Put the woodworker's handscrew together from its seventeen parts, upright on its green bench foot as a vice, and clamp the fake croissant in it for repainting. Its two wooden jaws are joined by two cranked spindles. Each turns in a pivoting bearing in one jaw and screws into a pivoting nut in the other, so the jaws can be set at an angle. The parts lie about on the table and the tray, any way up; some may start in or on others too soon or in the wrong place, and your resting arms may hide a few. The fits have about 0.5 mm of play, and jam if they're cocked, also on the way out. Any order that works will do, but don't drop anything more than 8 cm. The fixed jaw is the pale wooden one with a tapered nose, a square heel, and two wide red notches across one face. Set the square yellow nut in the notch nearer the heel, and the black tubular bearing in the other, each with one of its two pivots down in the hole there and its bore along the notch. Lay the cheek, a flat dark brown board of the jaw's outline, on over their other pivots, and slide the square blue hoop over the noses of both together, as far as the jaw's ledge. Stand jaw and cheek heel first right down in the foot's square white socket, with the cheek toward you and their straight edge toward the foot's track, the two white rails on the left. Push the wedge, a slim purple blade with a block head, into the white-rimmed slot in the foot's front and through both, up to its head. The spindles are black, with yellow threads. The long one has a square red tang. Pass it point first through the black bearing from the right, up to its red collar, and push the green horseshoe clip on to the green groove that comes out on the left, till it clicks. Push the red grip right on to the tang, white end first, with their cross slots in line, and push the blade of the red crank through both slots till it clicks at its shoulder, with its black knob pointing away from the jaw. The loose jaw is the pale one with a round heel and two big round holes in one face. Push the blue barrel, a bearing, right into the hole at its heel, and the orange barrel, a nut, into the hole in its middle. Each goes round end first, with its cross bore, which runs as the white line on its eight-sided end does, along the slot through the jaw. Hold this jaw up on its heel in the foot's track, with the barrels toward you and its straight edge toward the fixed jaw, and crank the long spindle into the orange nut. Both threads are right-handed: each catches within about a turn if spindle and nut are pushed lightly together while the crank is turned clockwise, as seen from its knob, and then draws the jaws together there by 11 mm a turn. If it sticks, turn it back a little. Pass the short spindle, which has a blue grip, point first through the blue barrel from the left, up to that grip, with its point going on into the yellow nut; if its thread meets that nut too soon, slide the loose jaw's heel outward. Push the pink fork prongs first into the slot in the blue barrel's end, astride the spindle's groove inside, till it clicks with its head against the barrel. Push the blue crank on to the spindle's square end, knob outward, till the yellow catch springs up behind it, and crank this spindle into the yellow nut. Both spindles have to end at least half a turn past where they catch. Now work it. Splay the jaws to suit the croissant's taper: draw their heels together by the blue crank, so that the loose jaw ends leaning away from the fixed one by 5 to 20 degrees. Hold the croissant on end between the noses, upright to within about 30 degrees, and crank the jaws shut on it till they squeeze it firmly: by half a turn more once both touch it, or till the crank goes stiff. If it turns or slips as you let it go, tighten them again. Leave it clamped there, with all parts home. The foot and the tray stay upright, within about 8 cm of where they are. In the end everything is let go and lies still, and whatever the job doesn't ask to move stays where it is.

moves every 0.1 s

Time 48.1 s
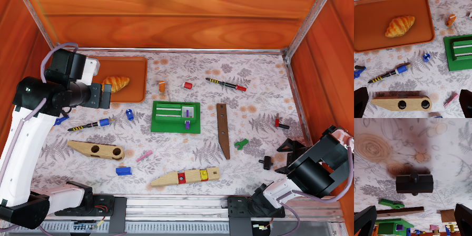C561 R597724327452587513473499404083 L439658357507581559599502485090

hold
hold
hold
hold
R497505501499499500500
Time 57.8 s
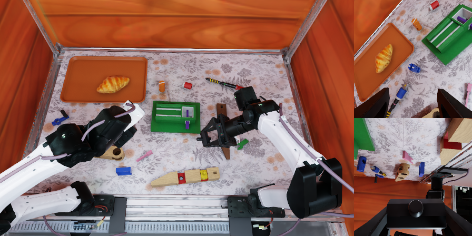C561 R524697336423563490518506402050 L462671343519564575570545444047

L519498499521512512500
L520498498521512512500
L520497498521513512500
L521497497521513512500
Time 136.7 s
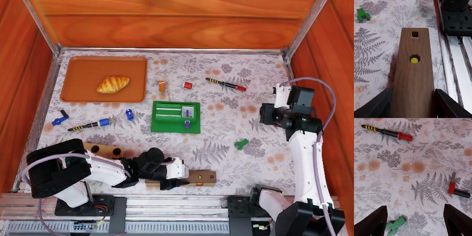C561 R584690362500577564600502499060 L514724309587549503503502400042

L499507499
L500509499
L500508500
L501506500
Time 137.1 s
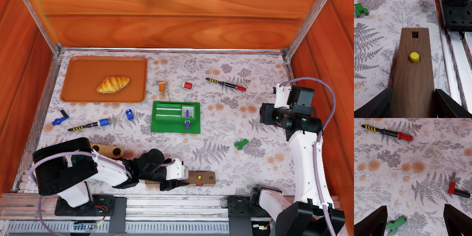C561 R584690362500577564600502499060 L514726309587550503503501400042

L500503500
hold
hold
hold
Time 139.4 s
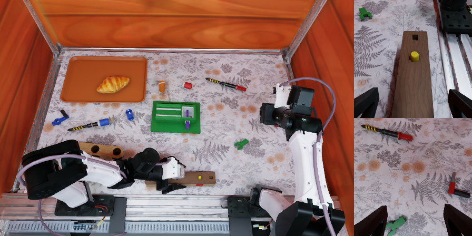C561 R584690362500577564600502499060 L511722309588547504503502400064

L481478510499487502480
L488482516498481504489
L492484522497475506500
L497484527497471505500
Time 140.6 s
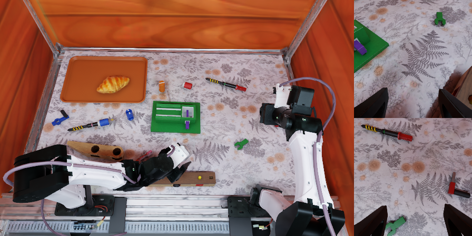C561 R584690362500577564600502499060 L512715327565552555564501423049

L498498534502466497500
L497499532502466498500
L497499531502466498500
L496500529502466499500
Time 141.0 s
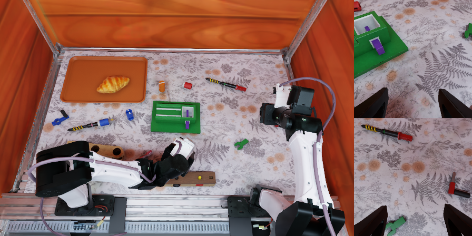C561 R584690362500577564600502499060 L514717335548552571583500444049

L493501528503466500500
L491503527503466501500
L489503526503466502500
L488504526503467502500
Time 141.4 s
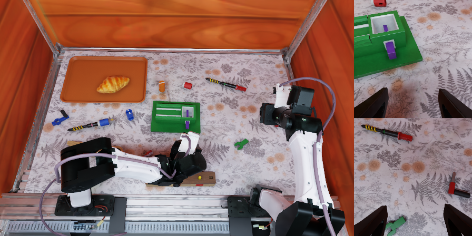C561 R584690362500577564600502499060 L517719343528552581595498469049

L486505526503468503500
L482506526504473504500
L480506523504479505500
L477504521505484505500
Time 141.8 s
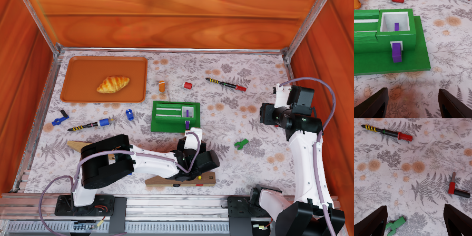C561 R584690362500577564600502499060 L518723348512553584599497488049

L481501519505487505500
L485498515505490504500
L488497515505492504500
L488497514505493504500
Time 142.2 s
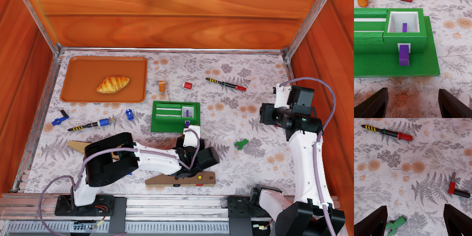C561 R584690362500577564600502499060 L516725351507554584600498493049

L489498515505494504500
L490498515505494504500
L492496512506495503500
L494494510506496503500
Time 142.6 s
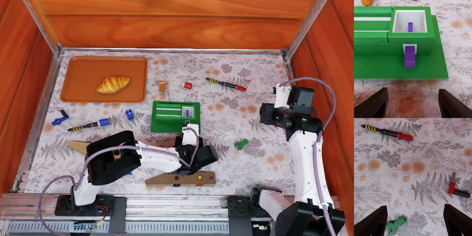C561 R584690362500577564600502499060 L515726353505554584600499495049

L495492508506496503500
L495492508506496503500
L494492508505496503500
L494492507505496503500
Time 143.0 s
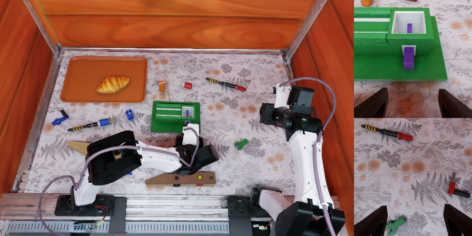C561 R584690362500577564600502499060 L515726354505553584600498495049

L494492507505496503500
L493495505504497503500
L494498503502498503500
L495501501501499503500
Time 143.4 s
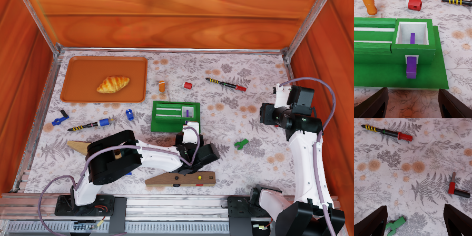C561 R584690362500577564600502499060 L515724356502550587600499498049

L496502499
L498502499
L499502498
hold
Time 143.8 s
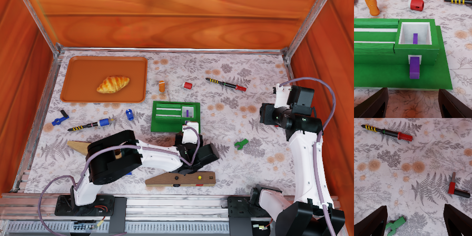C561 R584690362500577564600502499060 L514724356501549587600501499049

hold
hold
hold
L501503505
L501506511
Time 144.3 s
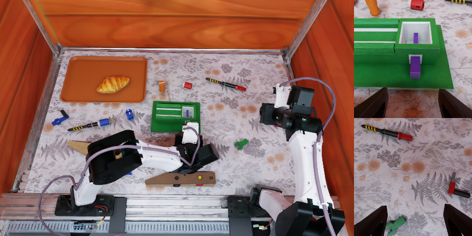C561 R584690362500577564600502499060 L513724356500550587600503498049

L502510519
L504510522
L508507520500501496500
L512504516500502494500
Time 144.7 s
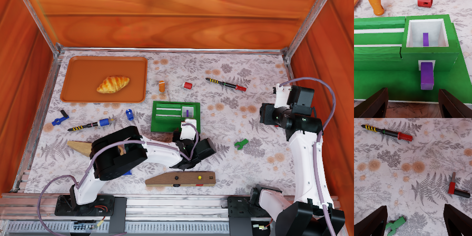C561 R584690362500577564600502499060 L510729362496550587600508501049

L514502514500503493500
L514501512500502493500
L513501512500502493500
L513500510500502493500
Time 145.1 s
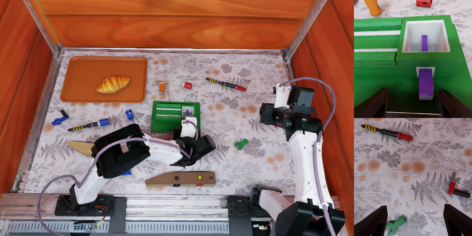C561 R584690362500577564600502499060 L511730364496550587600508500049

L512500510500502493500
L512500510500502493500
L512500510500502493500
L512499508500502493500
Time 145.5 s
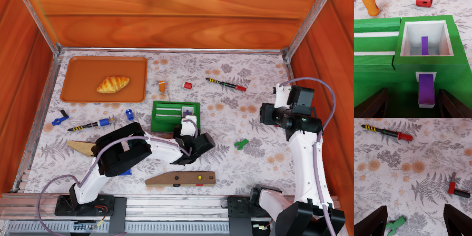C561 R584690362500577564600502499060 L511732367496550587600508500049

L512497505500502493500
L512496504500502493500
L512496503500502493500
L510497503500502494500
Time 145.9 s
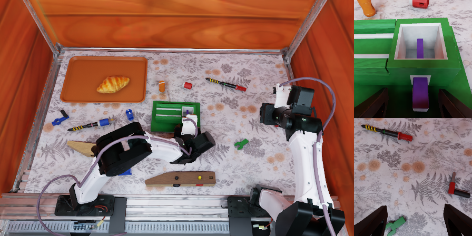C561 R584690362500577564600502499060 L512731367498550587600505499049

L506498502500501496500
L503499501
hold
hold
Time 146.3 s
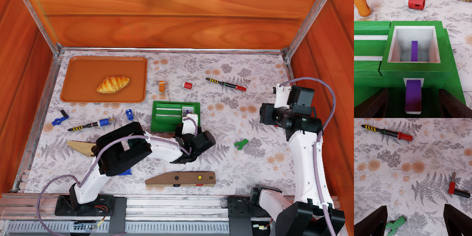C561 R584690362500577564600502499060 L514731368501550587600502498049

hold
hold
L500500500500500500460
L500500500500500500460
L500500500500500500471
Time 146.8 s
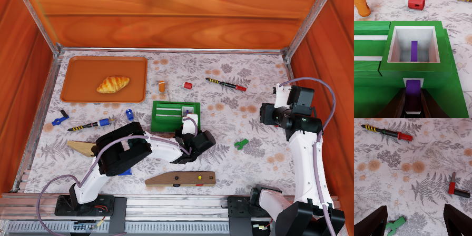C561 R584690362500577564600502499060 L514731368501550587600501498014

L499500500500500500487
L499500500500500500488
L500500500500500500488
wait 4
L500500499
L500500497
L499500497
L499500497
L499500497
L499500497
L499500497
L499500498
L498500498
L498500499
L498500499
L498500499
L498500499
L498500500
L498500500
L498500500
L498500499
L498500499
L498500499
L498500500
L498500500
L498500499
L498500499
L498500499
L498500500
L498500500
L498500500
L498500497
L498500494
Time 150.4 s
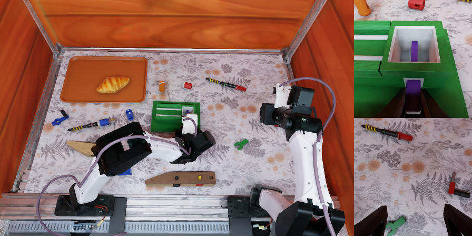C561 R584690362500577564600502499060 L514731368501550587600500498014

L498501492
L498500490
L498500489
L498500487
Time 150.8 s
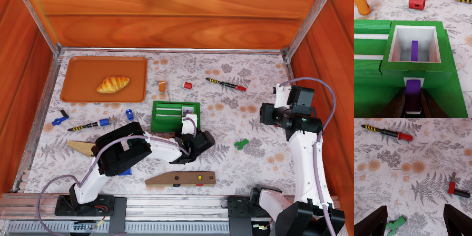C561 R584690362500577564600502499060 L514731368502550587600499498014

L498500484
L498500485
L498500485
L498500485
L498500485
L498500486
L498500486
L498500486
L498500486
L499500489
L499500492
L499500494
L499500497
L499500499
L499500502
L500500505
L500500505
L501500503
L502500502
L501500502
L501500502
L501500502
L502499502
L502499502
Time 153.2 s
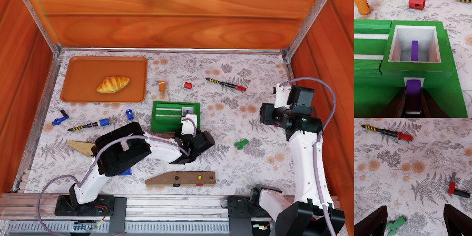C561 R584690362500577564600502499060 L514731367502550587600499498014

L501501500
L501502497499501502490
L500504494499502503490
L500504495499501503490
L498505493498502503490
L497507491497502504490
L497508489497502504490
L497509488497503504490
L497510486496503505490
L498511485496503505490
L497511484496504505490
L497511483496505505490
L497510483496504505490
L497510483496503505490
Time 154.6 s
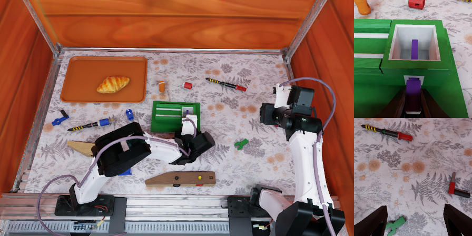C561 R584690362500577564600502499060 L514731366502550587600501498014

L496509484497502504490
L496507486497502502490
L496506488497502501490
L495505488497502501490
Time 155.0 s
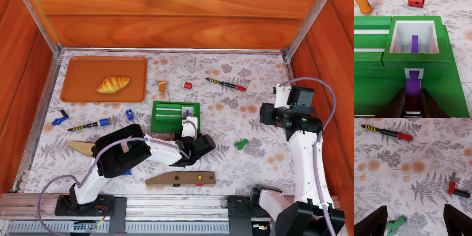C561 R584690362500577564600502499060 L514731365501550587600502497014

L495504488498501501490
L495503488499499501490
L495502488
L495501489499499500490
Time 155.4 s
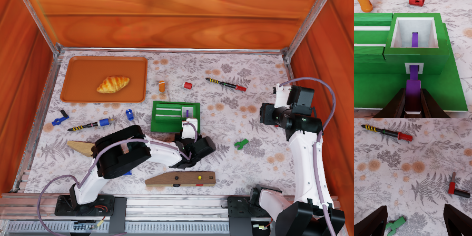C561 R584690362500577564600502499060 L514731363501550587600501498014

L496501491499499499490
L498500492499499498490
L498500493
L497500494
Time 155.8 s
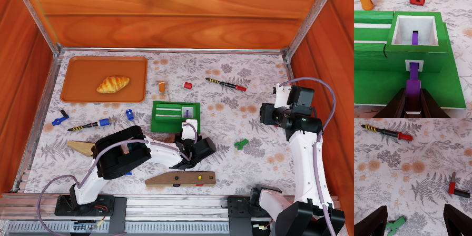C561 R584690362500577564600502499060 L514731363501550587600500499014

L497500494
L497500494
L497500495
L498500497
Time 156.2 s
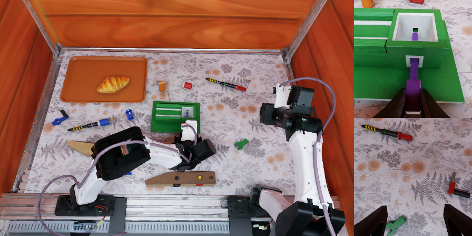C561 R584690362500577564600502499060 L514731361502550587600499498014

L498500500
L498500501
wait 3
L499501497
L500501494
L499502492
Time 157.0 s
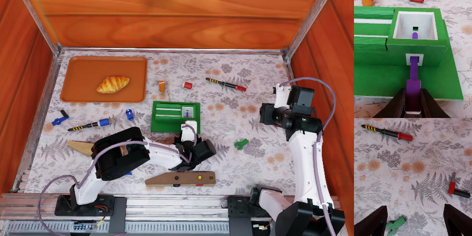C561 R584690362500577564600502499060 L514731360502550586600499498014

L499502491
L499502490500501501490
L499502490
L500502490
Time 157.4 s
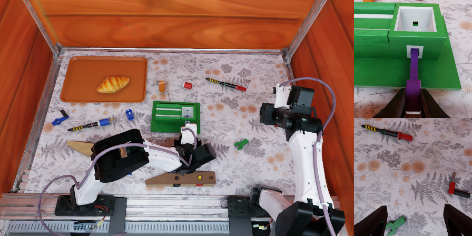C561 R584690362500577564600502499060 L513731357502551586600499498014

L500501492
L500501492
L500501491
L500501490
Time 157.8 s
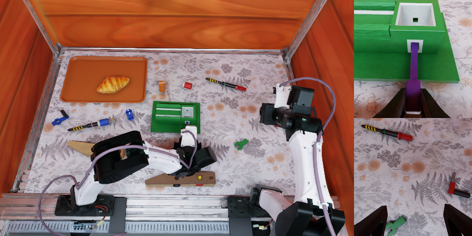C561 R584690362500577564600502499060 L513731355502551586600499498014

L500501490
L500501491
L500501491
L500500490
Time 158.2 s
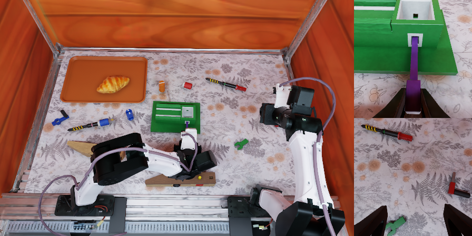C561 R584690362500577564600502499060 L513731352502551586600499498014

L500500490
L500500490501499500490
L500500491
L500500491
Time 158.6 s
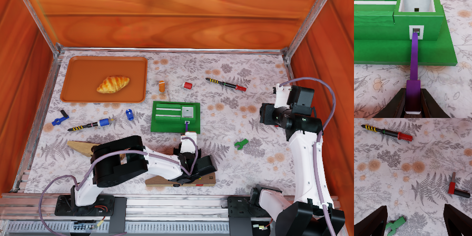C561 R584690362500577564600502499060 L513732349502551586600501498014

L501498492
L503497492
L506495494502500497490
L509494495502500496490
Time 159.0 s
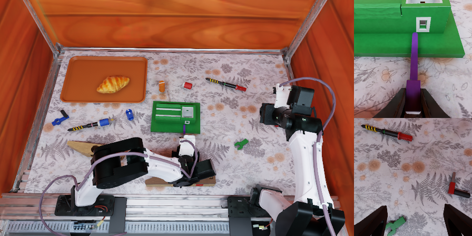C561 R584690362500577564600502499060 L510733346499552585600503499014

L510494498502500496490
L510493500502500496490
L511493500502501496490
L512493500503501495490
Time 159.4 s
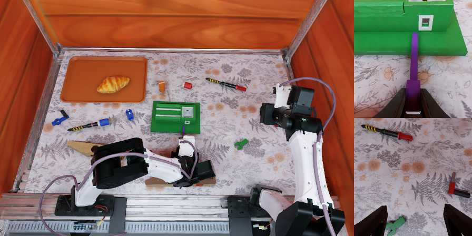C561 R584690362500577564600502499060 L510733346498552585600504499014

L513493501502501495490
L511494501502501496490
L510494502502501496490
L509495502501500496490
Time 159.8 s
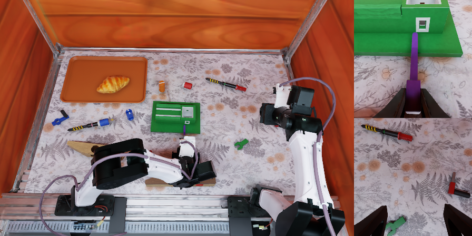C561 R584690362500577564600502499060 L511732346500551586600502499014

L508496501501500497490
L505498501
hold
L499503500
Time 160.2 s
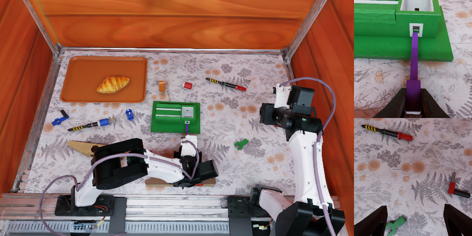C561 R584690362500577564600502499060 L513731346501550587600499499014

L498503500
L498503500
L498503500
L498503500
L498503499
L498503499
L498503500
L498503500
L498503500
L498502500
L498502500
L498502500
R496501498499497499516 L498497500
R492503495497495497516 L498491500
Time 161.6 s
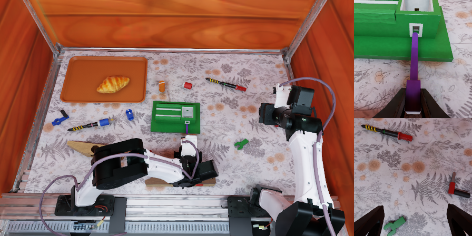C561 R584690362500577564600501499071 L513731346501550587600499499014

R481506487494490495509 L498477499
R472509480491485492500 L498463499
R470511474490483490500 L496449497497501500490
R472511471490483488500 L494439494496501499490
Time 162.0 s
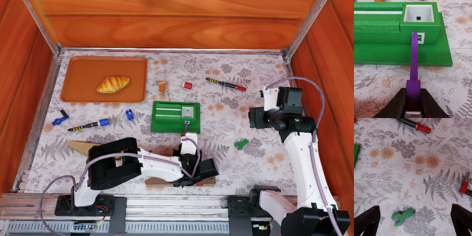C561 R574692359494580559599497515075 L512723346500550587600501499014

R481510474491486489500 L492448493495501500490
R483512474490487489500 L483459489492502502490
R483513474489487489500 L474468486489504504490
R482512475490487489500 L471470485488504503490
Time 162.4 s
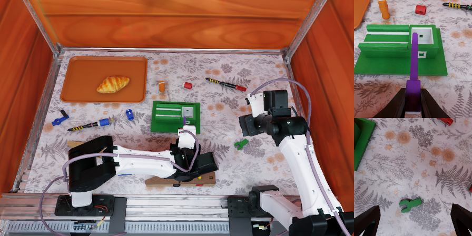C561 R566695353492585552595490531075 L509709344502553585600500497014

R482511475490487489500 L463473491492507501490
R484510476490488489500 L456482497495510502490
R484510476491488489500 L453490500497513503490
R485509477491488489500 L461488508501514499490
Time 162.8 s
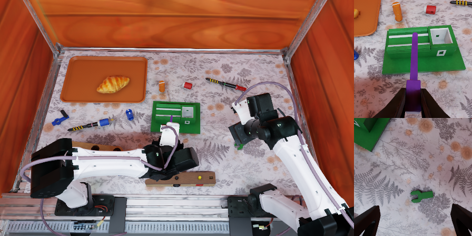C561 R558697346491589545588486546075 L493704342506556582599505490014

R485509479491489489500 L468485511503516495490
R486509480490489489500 L471484512505518493490
R492506485492493491500 L485484509504515492490
R492505485493493491500 L488482509505517492490
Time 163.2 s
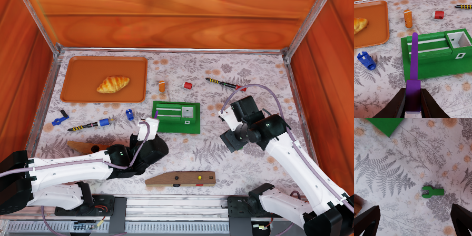C561 R551700341492593537579483559075 L480701346515553583598504479014

R490505483493492490500 L487482510506519492490
R485506480492490490500 L476483511507520492490
R492504485493494491500 L488482507506517492490
R491505484493494490500 L493480506507520492490
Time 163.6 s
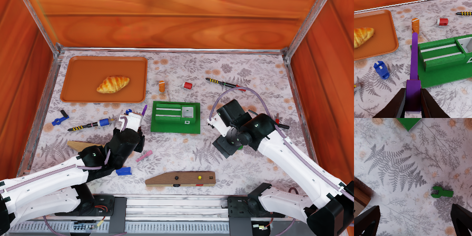C561 R545701337493595531570482569075 L468699350522549584596503473014

R488505481492492489500 L491481506508522492490
R486506480492491489500 L486483506508520492490
R484508478491489488500 L486478504509523492490
R482508475490487486500 L490476504510526492490
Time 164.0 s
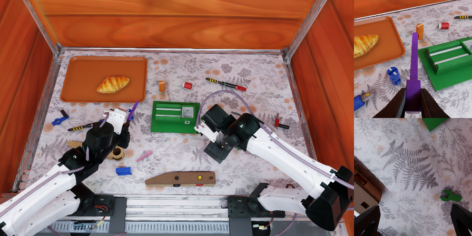C561 R537703332496597524557482580075 L456697354532545583593501464014

R477509472489484485500 L486477504511528492490
R476510471488483484500 L488478501512530493490
R478510471488483484500 L492476499513533493490
R479509470488483484500 L493472498515535493490
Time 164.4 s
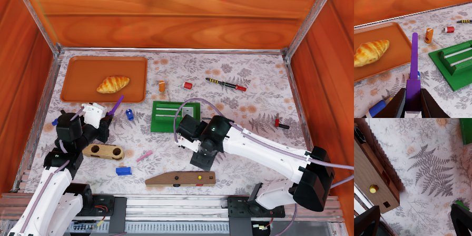C561 R525707324504599515537484592075 L441696358541541581590499456014

R490506477490488487500 L505472496515531493490
R490506476490488487500 L503465498517531493490
R489506474489486486500 L498458501521531494490
R491506476490487487500 L493456502521525495490
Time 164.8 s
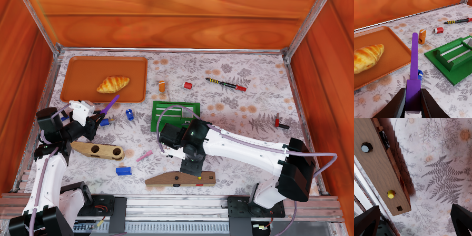C561 R518708320509599511526487596075 L436695360554537575582496443014

R491508475489485486500 L499463499518523496490
R495507476489486486500 L507472493514521496490
R494506477489486486500 L507473492512518495490
R500510479490488487500 L506477493509513495490
